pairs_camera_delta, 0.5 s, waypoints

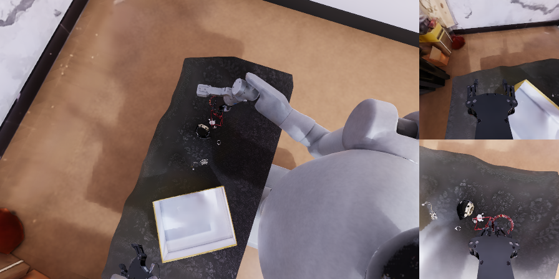R 24 -155 959, -42 8 90, 17 -97 17, 7. L -287 418 729, -71 -27 65, 48 -86 18, 69. Camera 1021, 0 -18 -98

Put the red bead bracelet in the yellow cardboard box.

R: position x=-25 y=+142 z=-50 rotation rx=-0.1 ry=-2.1 rz=-17.0 grip=-7 | L: position x=+0 y=+0 z=+0
